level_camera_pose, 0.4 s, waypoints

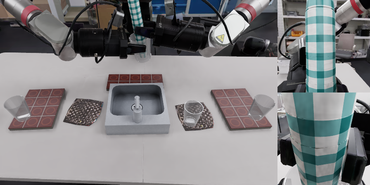R 5 309 552, 98 9 16, 17 -3 -99, 66. L 2 255 554, -98 -15 12, 13 -3 99, 32. Camera 600, 0 69 72, 100 0 0
R501577388598509516517497401066 L501564389402485512513497599032

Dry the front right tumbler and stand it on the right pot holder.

R502577388599509507507499400025 L500564388401486501501500600000
